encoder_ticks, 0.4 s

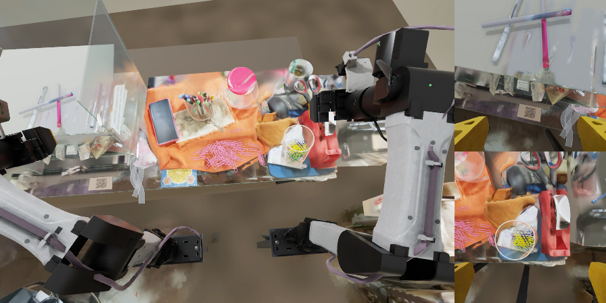R joints -13 78 98 -83 -6 -12, 280 -254 315, 46 1 -89, 2 -100 0, 94. L joints 59 86 101 -76 29 39, 238 452 325, 64 13 -76, 21 -98 1, 71. Camera -9 23 798, 38 -2 -93, -7 -100 -1
1905,2936,3159,1103,1982,1916,94,2720,3026,3194,1189,2379,2494,71

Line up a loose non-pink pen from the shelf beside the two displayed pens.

1905,2936,3159,1103,1982,1916,94,2735,3054,3221,1211,2415,2510,70
